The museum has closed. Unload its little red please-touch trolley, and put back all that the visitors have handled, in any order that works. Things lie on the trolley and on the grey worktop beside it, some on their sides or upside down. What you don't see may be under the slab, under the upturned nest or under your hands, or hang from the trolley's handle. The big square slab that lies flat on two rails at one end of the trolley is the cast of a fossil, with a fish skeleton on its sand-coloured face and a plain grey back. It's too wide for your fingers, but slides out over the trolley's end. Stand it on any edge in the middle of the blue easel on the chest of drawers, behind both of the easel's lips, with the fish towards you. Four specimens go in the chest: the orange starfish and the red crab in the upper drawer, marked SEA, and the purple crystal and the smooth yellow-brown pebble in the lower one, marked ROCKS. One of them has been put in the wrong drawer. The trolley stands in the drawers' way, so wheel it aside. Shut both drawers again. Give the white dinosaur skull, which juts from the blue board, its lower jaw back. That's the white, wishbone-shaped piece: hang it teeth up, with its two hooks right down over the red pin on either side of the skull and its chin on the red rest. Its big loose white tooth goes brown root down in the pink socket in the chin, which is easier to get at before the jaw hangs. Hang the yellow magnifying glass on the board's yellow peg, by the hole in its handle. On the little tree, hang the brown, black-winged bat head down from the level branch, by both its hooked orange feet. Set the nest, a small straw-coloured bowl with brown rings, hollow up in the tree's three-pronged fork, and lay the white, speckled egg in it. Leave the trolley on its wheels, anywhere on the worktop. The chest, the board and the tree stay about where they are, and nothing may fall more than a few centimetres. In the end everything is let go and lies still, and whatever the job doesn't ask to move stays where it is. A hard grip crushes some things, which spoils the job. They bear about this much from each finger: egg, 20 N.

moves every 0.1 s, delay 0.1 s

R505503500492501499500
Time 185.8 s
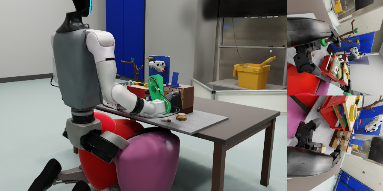C512 R519563529468525591583460540094e475547471 L455552584573507432436539435094e405544553

R511505499484502498500
R515506499479502497493
R516507499478503496493
R516508499478503496492
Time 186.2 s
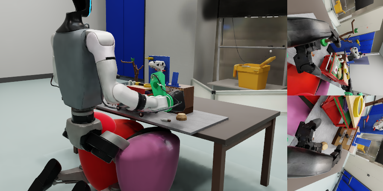C512 R523564528471541586583466544093e477546469 L455552584573507432436539435094e405544553

R517506499478503496494
R518505499478504496493
R518506499477504496495
R517506498477504496493
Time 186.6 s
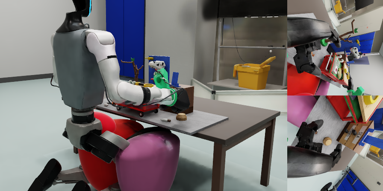C512 R528567529475563573583475550085e481545469 L455552584573507432436539435094e405544553

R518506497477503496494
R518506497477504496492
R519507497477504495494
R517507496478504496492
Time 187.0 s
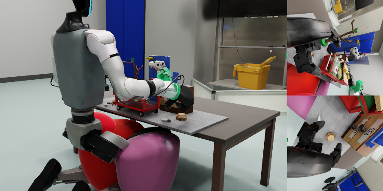C512 R532569529479579557584484553079e485543471 L455552584573507432436539435094e405544553

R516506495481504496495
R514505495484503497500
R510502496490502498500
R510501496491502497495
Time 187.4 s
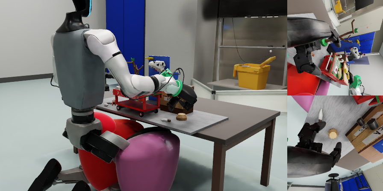C512 R536572529483591537584494553074e490540475 L455552584573507432436539435094e405544553

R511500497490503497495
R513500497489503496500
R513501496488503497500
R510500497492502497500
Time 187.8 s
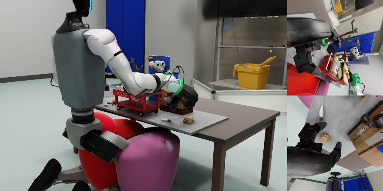C512 R538573529485595527585499552070e492539478 L455552584573507432436539435094e405544553

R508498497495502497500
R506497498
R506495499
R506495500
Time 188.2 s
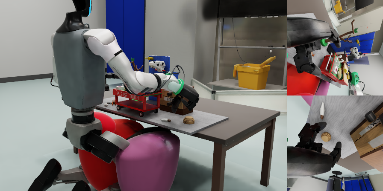C512 R539574528486597522586501552070e493538479 L455552584573507432436539435094e405544553

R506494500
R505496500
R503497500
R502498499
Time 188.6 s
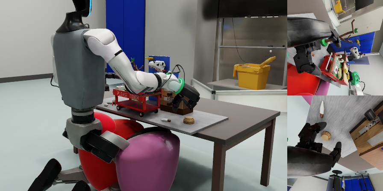C512 R540573528487597521586500551070e494538480 L455552584573507432436539435094e405544553

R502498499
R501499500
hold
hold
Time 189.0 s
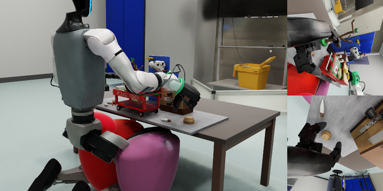C512 R541573528488597521586500551070e494537479 L455552584573507432436539435094e405544553

hold
R503502493497495498500
R506504486492490495500
R504505488493491495500
R501508487492491496500
R501508488492491497500
